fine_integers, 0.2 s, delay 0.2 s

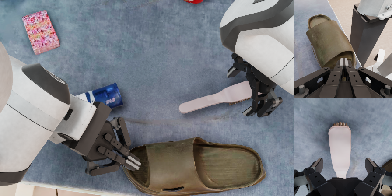R 424 -197 40, -13 28 -95, -91 -41 0, 85. L 245 17 62, -25 -73 -64, -94 33 -2, 1. Camera 84 -33 857, 35 4 -94, 11 -99 0
42424,-19702,3982,-24722,16060,3919,8493,24459,1685,6231,13498,-19259,6532,127

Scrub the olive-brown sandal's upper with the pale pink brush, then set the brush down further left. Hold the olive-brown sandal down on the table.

42962,-19543,2443,-24759,16055,3931,4500,24681,1168,4056,13434,-19339,6223,41
